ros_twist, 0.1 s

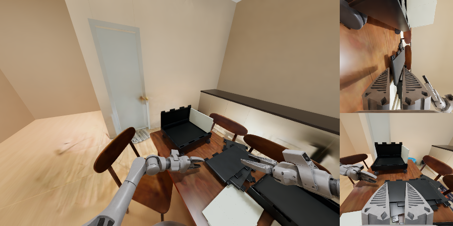R 393 -417 220, 79 36 -50, 41 -91 0, 61. L 467 -198 86, 26 -91 -31, 7 -31 95, 45. Base. Camera 39 24 669, 90 -1 -44, -1 -100 2

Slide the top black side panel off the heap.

right_twist: {linear: {x: 0.000, y: 0.000, z: 0.000}, angular: {x: 0.00, y: 0.00, z: 0.00}}
right_gripper: {position: 0.061}
left_twist: {linear: {x: 0.063, y: -0.042, z: -0.083}, angular: {x: -0.04, y: -0.06, z: 0.17}}
left_gripper: {position: 0.045}
cmd_vel: {linear: {x: 0.000, y: 0.000}, angular: {z: 0.00}}
